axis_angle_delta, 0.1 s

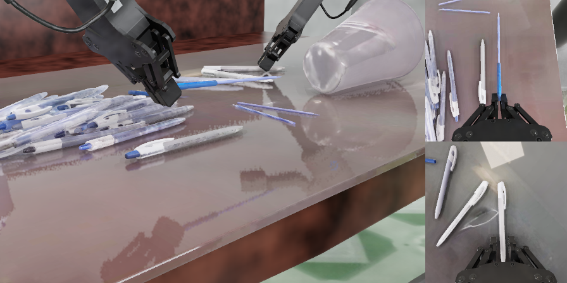R 494 -120 15, 36 45 -82, 77 -63 0, 17. L 241 241 60, 0 -58 -81, -100 -1 0, 4. Camera -132 496 160, 74 -60 -30, -63 -77 -1

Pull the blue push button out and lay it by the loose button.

right position: 0.0 -0.1 1.2; rotation: -0.02 0.10 0.99 0.8; gripper: 1.6
left position: 0.1 0.5 -0.2; rotation: 0.94 -0.04 0.35 0.9; gripper: 0.0
